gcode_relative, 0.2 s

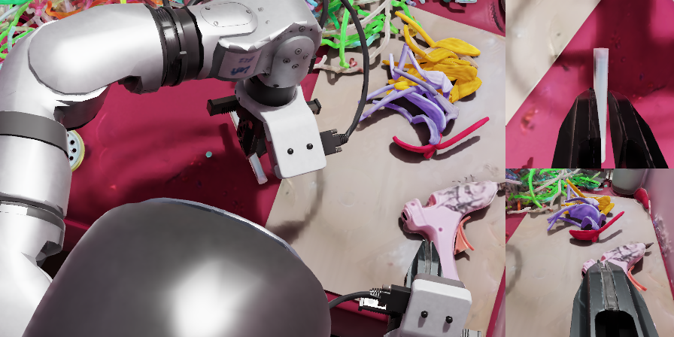R 193 -143 97, 93 12 -34, 15 -99 6, 0. L 241 54 50, -40 1 -92, -61 74 27, 9. Camera 64 -12 775, 21 8 -97, 35 -94 0

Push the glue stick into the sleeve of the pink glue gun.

T1 G91 G1 X13.3 Y-4.7 Z-8.3 A-2.3 B2.1 C-0.8 S0.0
T2 G91 G1 X-3.7 Y-7.5 Z0.3 A1.3 B1.4 C8.2 S0.0
